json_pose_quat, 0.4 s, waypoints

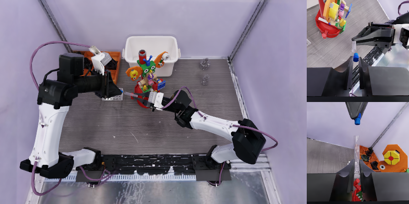R 231 78 317, 20 96 19, 83 -26 50, 10. L 211 143 392, 46 -72 -52, -62 -68 39, 11. Camera -171 7 968, 49 -1 -87, -1 -100 0
{"right": {"position": [0.231, 0.078, 0.317], "rotation": [0.315, -0.371, -0.518, -0.703], "gripper": 0.010}, "left": {"position": [0.211, 0.143, 0.392], "rotation": [0.331, 0.842, -0.225, 0.361], "gripper": 0.011}}

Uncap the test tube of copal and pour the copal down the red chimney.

{"right": {"rotation": [0.314, -0.372, -0.518, -0.703], "gripper": 0.000}, "left": {"position": [0.216, 0.136, 0.376], "rotation": [0.324, 0.840, -0.213, 0.379], "gripper": 0.000}}
